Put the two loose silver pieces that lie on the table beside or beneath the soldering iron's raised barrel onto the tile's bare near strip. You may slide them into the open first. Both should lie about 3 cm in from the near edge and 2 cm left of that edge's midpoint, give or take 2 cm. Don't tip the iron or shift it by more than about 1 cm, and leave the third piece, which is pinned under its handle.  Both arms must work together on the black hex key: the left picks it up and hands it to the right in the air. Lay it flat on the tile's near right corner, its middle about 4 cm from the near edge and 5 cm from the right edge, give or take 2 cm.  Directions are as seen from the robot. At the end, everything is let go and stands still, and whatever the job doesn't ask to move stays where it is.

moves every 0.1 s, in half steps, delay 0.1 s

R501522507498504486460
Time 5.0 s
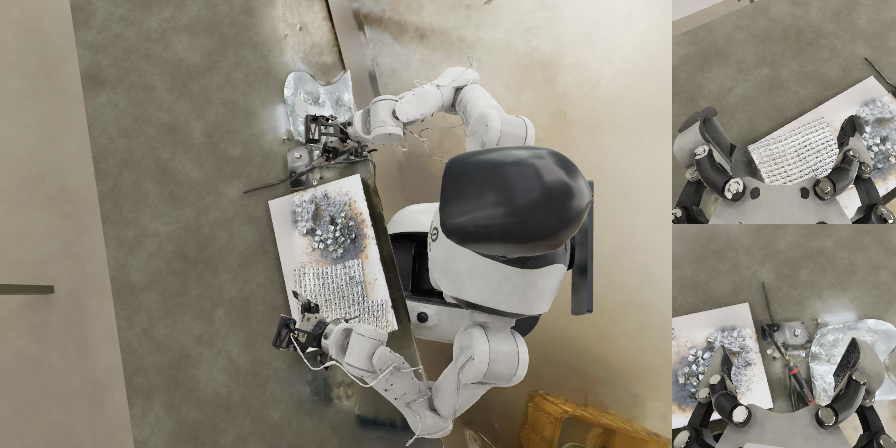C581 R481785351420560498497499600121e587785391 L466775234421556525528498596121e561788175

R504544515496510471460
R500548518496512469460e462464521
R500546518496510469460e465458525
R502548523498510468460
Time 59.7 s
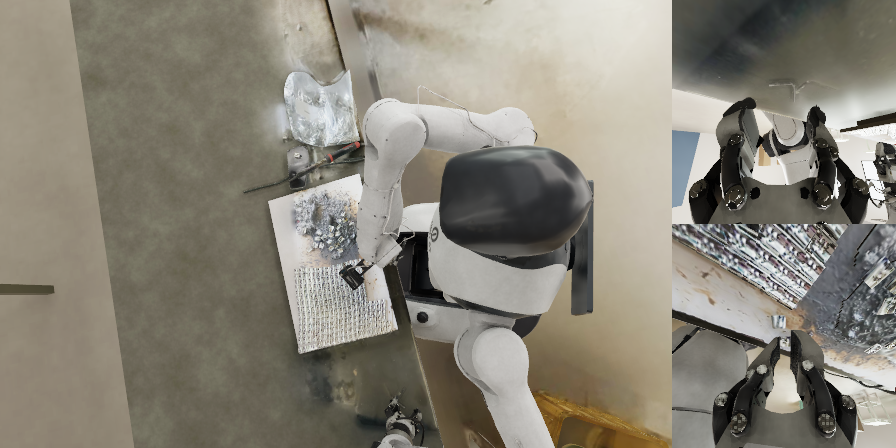C581 R528832280499600500432499573011e531709331 L550832168524591534420499560053e605739149

R507508490 L503504499499496497500
R503504495
hold
hold
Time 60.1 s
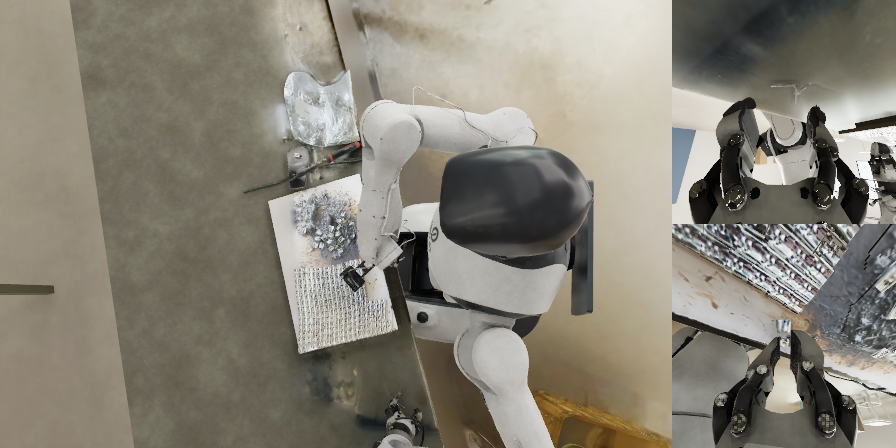C581 R529833278500600500432500574011e530712332 L551833168524591534418500558053e605740149

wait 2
R501500498500498500514 L499504502
R501500498500498500514 L499510502
R501500498500500500510 L498512499
L499508497
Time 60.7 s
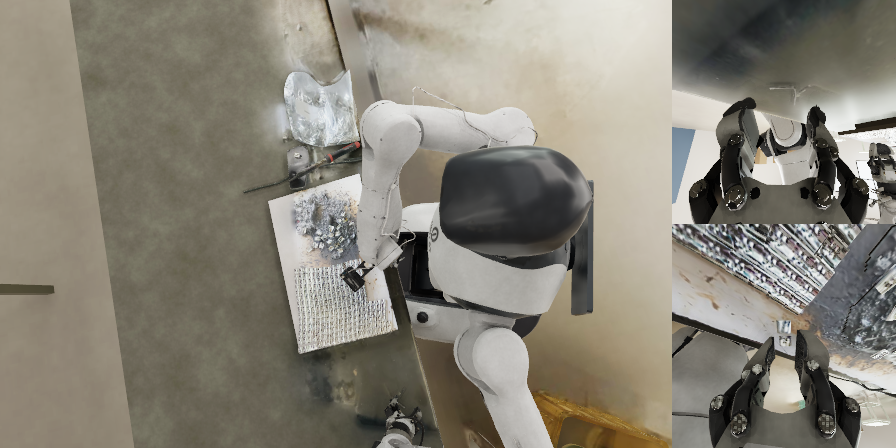C581 R529833278500600500432500573024e530712332 L551834168525591534418500558053e605740149

R501496498e496508513 L498508499
R501490498e496506516 L500512500
R503488499 L500514500
R503492499 L500508500
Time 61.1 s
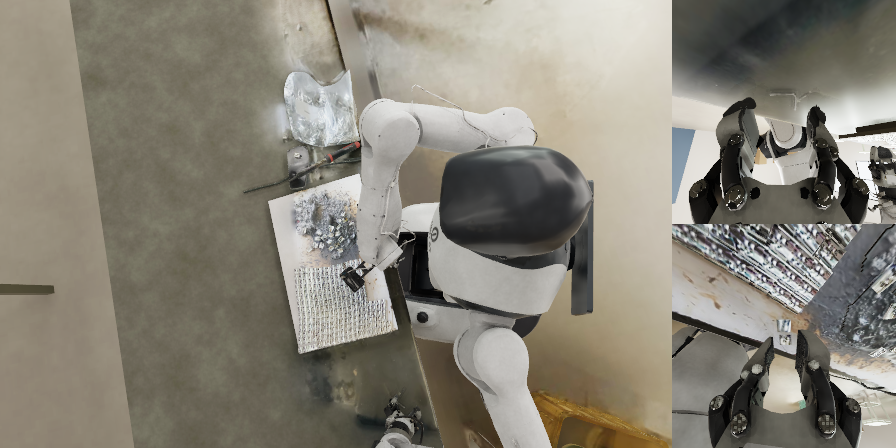C581 R529832278500600500432500573025e529713333 L551836168525591534418500558053e604740149

R500492500 L498506499
R500488500 L498508499e493494496
R499486502 L500510500e493494496
R499486502 L504510497
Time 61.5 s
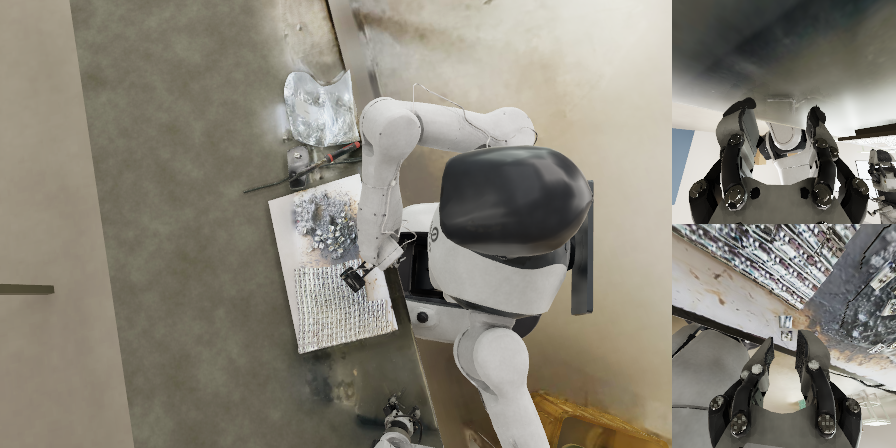C581 R529830278500600500432500573025e530712334 L550838168524591534418500558053e603740148

R500486500e500500513 L503508499
R500488500e500500513 L500506500
R503488499 L498506499
R502488501 L498506499
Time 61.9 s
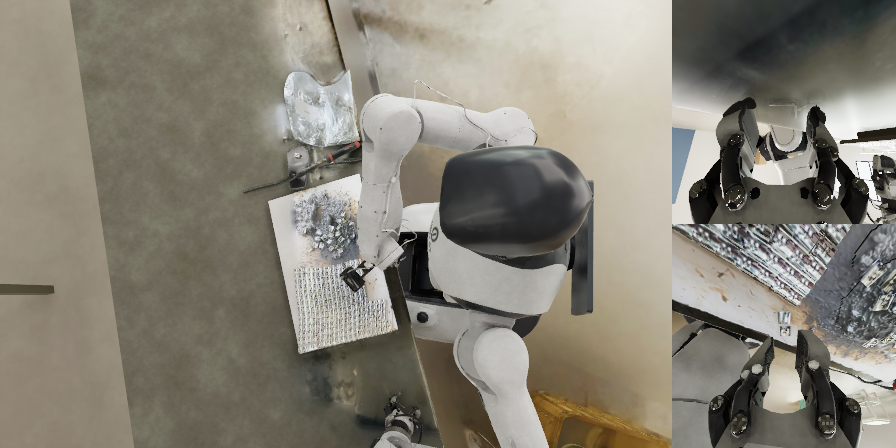C581 R529828278500600500432500573025e530711336 L551839168525591534418500558053e602740148

R500486500
R500486500 L500502500
R502486501 L500504500
R500488500 L500504500
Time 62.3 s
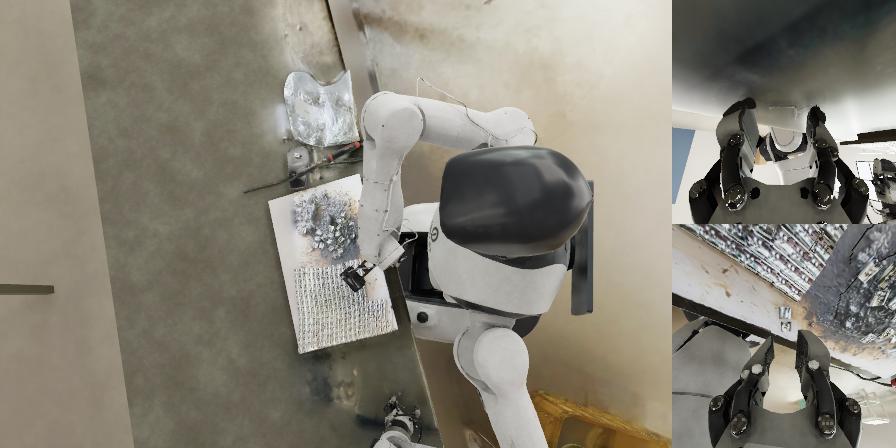C581 R529826278500600500432500573025e530710336 L551840168525591534418500558053e602741148

R500488500 L498504499
R500486500 L498504499
R500486500 L498504499
R500500500 L500500500
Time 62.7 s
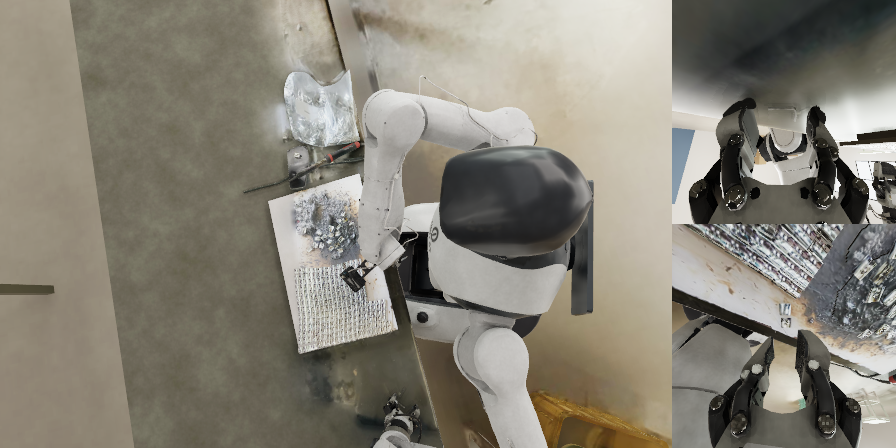C581 R529823278500600500432500573025e531708337 L551840168525591535418500557053e602741148

R500500500
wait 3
L500500500500500500494
L500500500500500500494
L500500500500500500488
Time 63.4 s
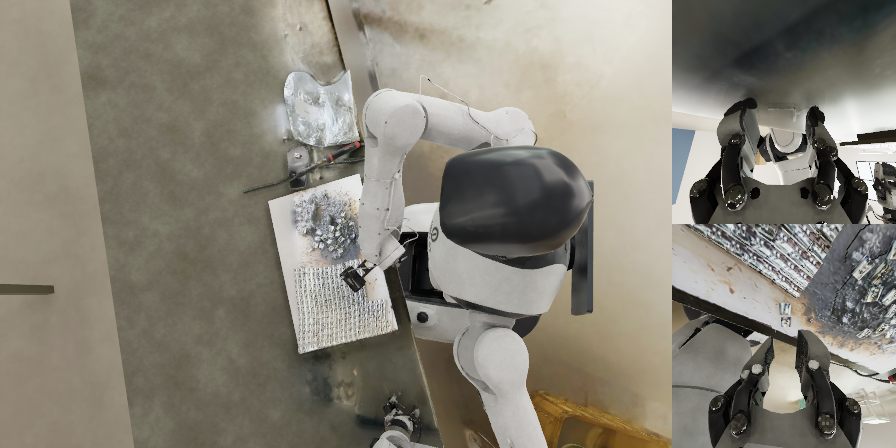C581 R529823278500600500432500573025e531708337 L550840168524591534418500558050e601741148

L500500500500500500488
L500500500500500500488
L500500500500500500488
L500502500500500500488
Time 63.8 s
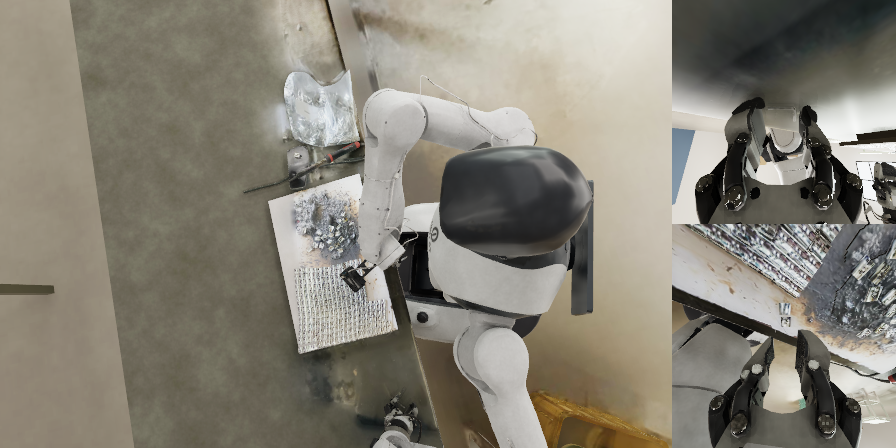C581 R529823278500600500432500573025e531708337 L550840168524591534418500558034e601741148

L500502500500500500488
L500500500500500500488
L500500500500500500494
L500502500500500500494
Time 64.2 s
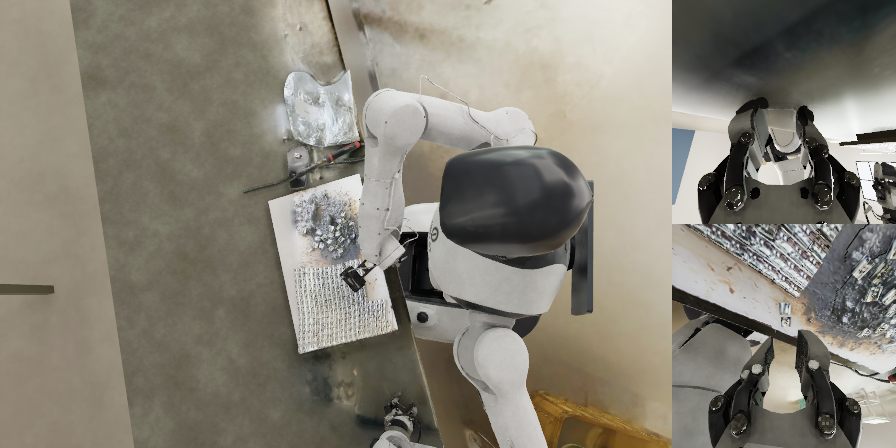C581 R529823278500600500432500573025e531708337 L550840168524591534418500558029e601741148

L500502500500500500494
L500500500500500500504
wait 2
R490492493490496506514 L479490498
R478486487483490512514 L457480496
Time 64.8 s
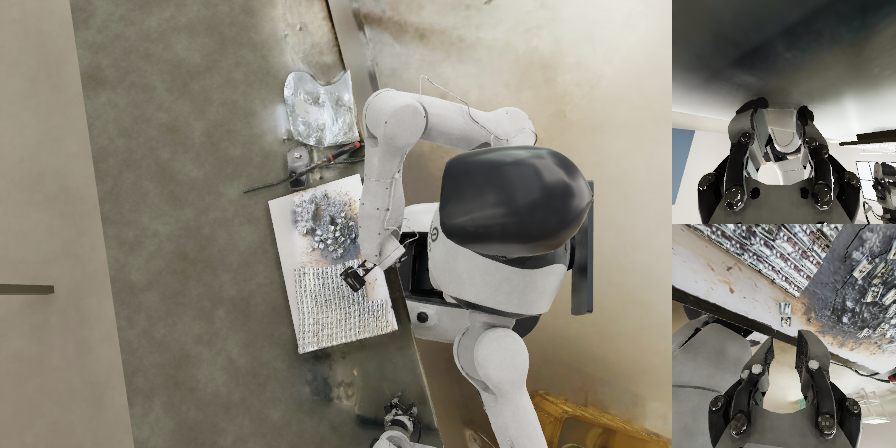C581 R529823278499600499431500573028e531708338 L550840168525591534418500558029e600741148

R475482487482490513509 L436472493
R477484488483492512500 L430468492
R485488490487494509500 L441474493
R484488492488494510500 L441474493
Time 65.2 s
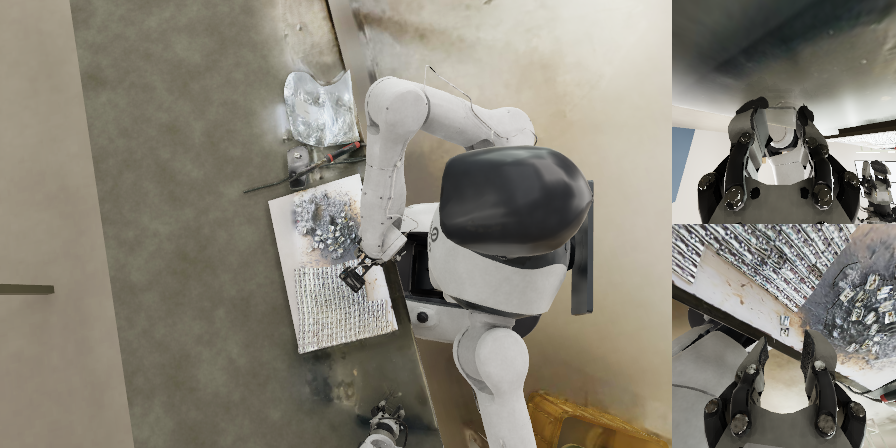C581 R524820275491599486427503568039e532706343 L539835167525591534418500558029e592739146

R485488490487494509500 L437470491
R482488491486494511500 L430466492
R481488493486494511500 L432466502500498500500
R483486494487492509500 L433466513
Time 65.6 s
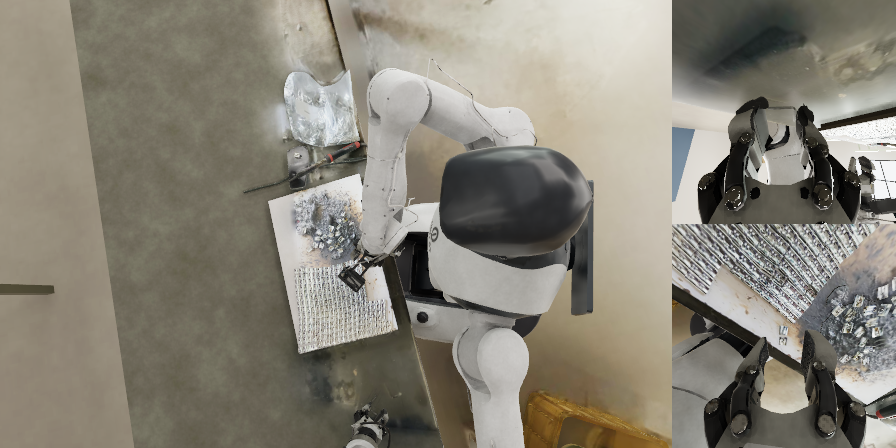C581 R521817272485596476423505564039e533706348 L527829166524591535418500557029e582737145

R483486494488494510500 L438468516
R482486491488494510500e502508528 L453472535499498502500
R484486492487492509500e503512530 L466478555
R486486488485494508500 L473478567500498500500
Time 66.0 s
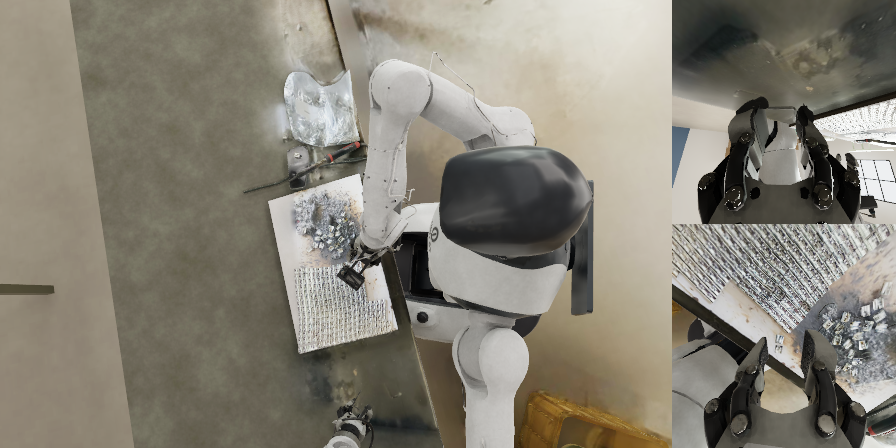C581 R517814270480592466419505559039e534706353 L516823172524591535417500555029e573733145

R487488491487494509500 L476482566504502500500
R493496496493496505500 L487490538
L499498511
hold
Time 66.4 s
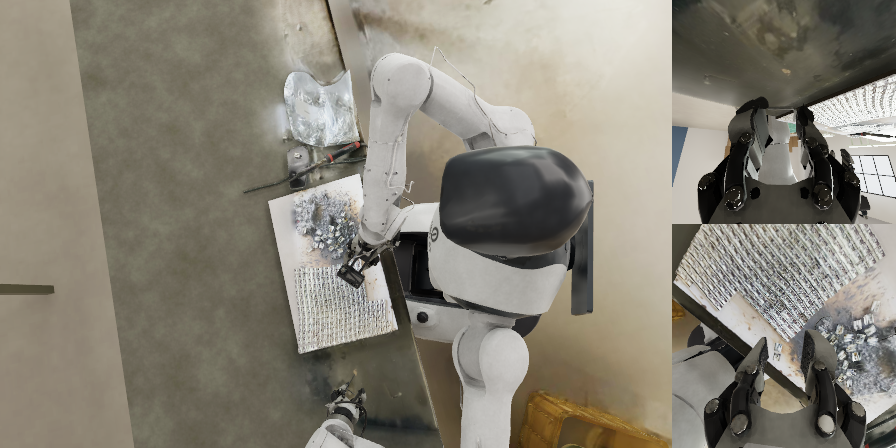C581 R515811269477588459417505556039e535707357 L512820182524590537417499556029e568732146

hold
hold
R492492494490496506500 L492492530501504498500
R484482487483492512500 L485486557500506496500
R489488495490496506500 L489488539499506497500
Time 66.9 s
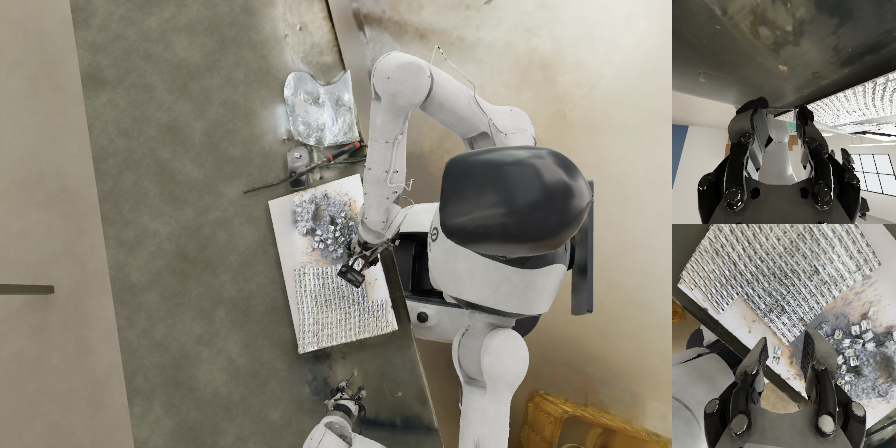C581 R514810267475585454416505554039e535707358 L512820186525589538418499557029e565730147

R491490496491496504500 L488488532497506496500
R488486492487494507500 L484486555500506496500
R485486495487494509500 L481484564498510495500
R487486494489494508500 L485486566498508495500e437460536
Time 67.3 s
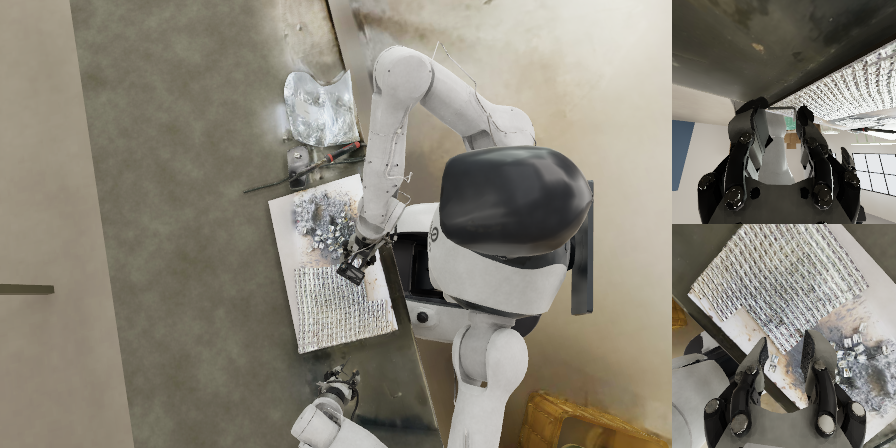C581 R511807266473580446413505550039e536708362 L508817196529588537420501560029e555722151

R487486494489494508500 L485486566500504496500
R488486492487494509500 L487486565499504497500
R493492496491498504500 L494492539e464470531
R493494496494498504500 L493492541498502499500
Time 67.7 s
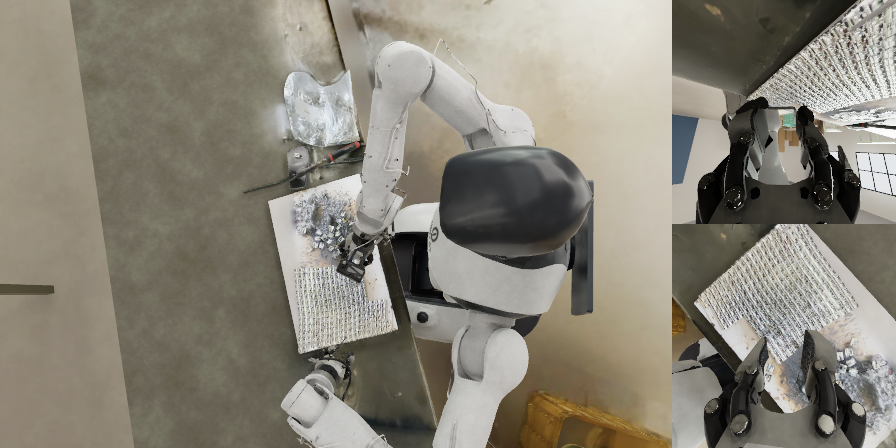C581 R509804264471573438411503546039e537709365 L505814209532588536421503562029e545716157

R491488491489494508500 L488488555497496501500
R487486491487494509500e501518521 L487484572
R490492497494498504500e501514516 L495490542e475470532
R490492493491498504500 L495492542499496502500e479464534
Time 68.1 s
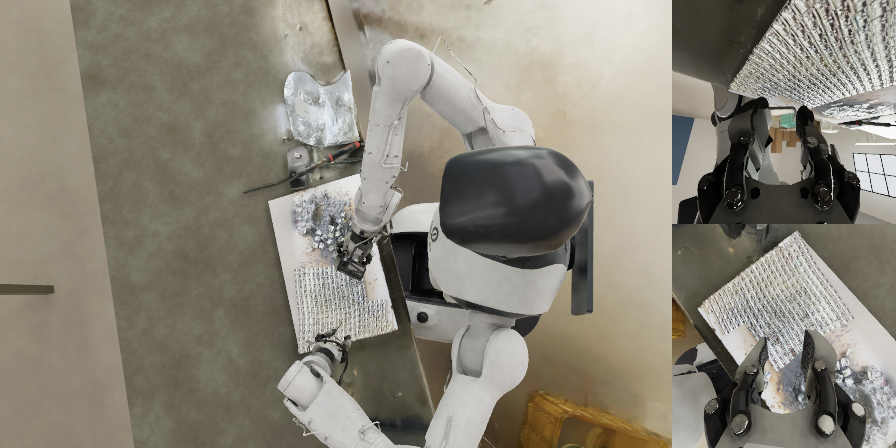C581 R507802263470567432409502542039e537711367 L503811220531588536420503560029e539712163

R487488485487494507500 L491488554496488504500
R486490488487494507500 L491484563497490505500
R487494494493496505500 L494488544e482462540
R489504490 L496490536498498504500e482454549
